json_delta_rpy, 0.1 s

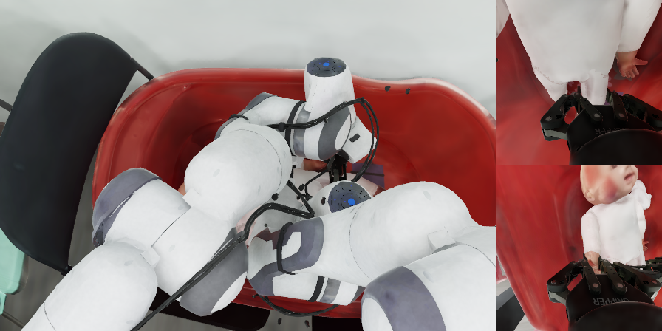R 371 -102 131, 5 17 -98, 96 -28 0, 25. L 518 -194 53, -33 -21 -92, 94 -5 -33, 55. Camera 69 -38 1352, 35 3 -94, 9 -100 0

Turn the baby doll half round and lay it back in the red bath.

{"right": {"position": {"x": 0.3, "y": -0.1, "z": -0.3}, "grip": 0.00}, "left": {"position": {"x": 0.2, "y": -0.1, "z": -0.4}, "rotation": {"roll": -0.1, "pitch": 0.2, "yaw": 0.0}, "grip": 0.17}}
